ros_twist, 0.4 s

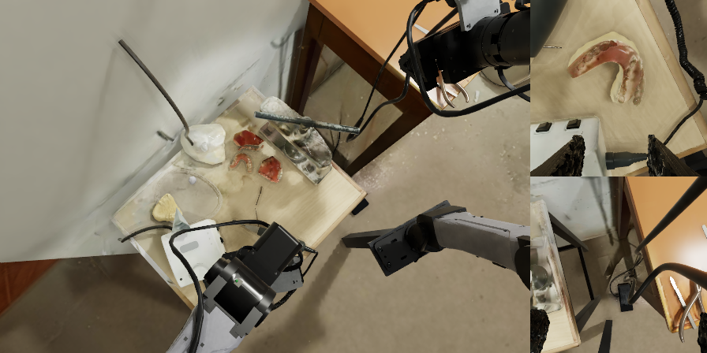R 282 -354 313, 49 -1 -87, 1 -100 2, 94. L 106 57 99, 0 1 -100, -97 25 0, 42. Camera 145 2 775, 17 -9 -98, -46 -89 0

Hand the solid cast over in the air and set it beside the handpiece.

right_twist: {linear: {x: 0.000, y: 0.000, z: 0.000}, angular: {x: 0.00, y: 0.00, z: 0.00}}
right_gripper: {position: 0.094}
left_twist: {linear: {x: 0.083, y: 0.044, z: 0.060}, angular: {x: 0.05, y: -0.05, z: 1.07}}
left_gripper: {position: 0.043}
